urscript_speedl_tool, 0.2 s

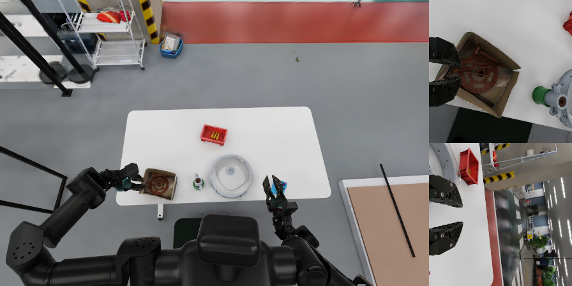R 288 1042 281, -9 20 98, 99 13 6, 25. L -347 1109 266, 40 91 15, 36 0 -93, 18. Camera 1227, 1 91 41, 100 -2 0

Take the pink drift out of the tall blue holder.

speedl(in_tool([-0.059, 0.080, -0.051, -0.06, 0.18, -0.11]), a=5) # right
rq_move(190) # right
speedl(in_tool([0.000, 0.000, 0.000, 0.00, 0.00, 0.00]), a=5) # left
rq_move(206) # left
